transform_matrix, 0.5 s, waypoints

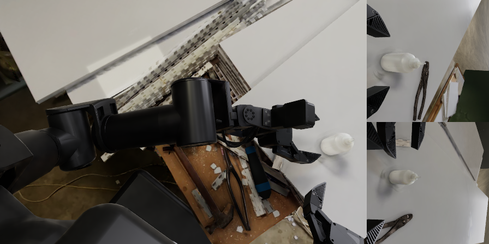R 379 -239 313, 81 9 -57, 14 -99 4, 103. L 467 -141 242, 50 -71 -50, -82 -58 0, 81. Camera 169 23 943, 18 15 -97, 63 -78 0
right matrix: 0.564 0.142 0.814 0.379 0.117 -0.989 0.091 -0.239 0.818 0.044 -0.574 0.313; gripper: 0.103
left matrix: 0.291 -0.816 0.500 0.467 -0.406 -0.578 -0.708 -0.141 0.866 0.003 -0.499 0.242; gripper: 0.081

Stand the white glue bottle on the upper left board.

left matrix: 0.285 -0.816 0.503 0.512 -0.408 -0.578 -0.707 -0.208 0.868 -0.004 -0.497 0.195; gripper: 0.080
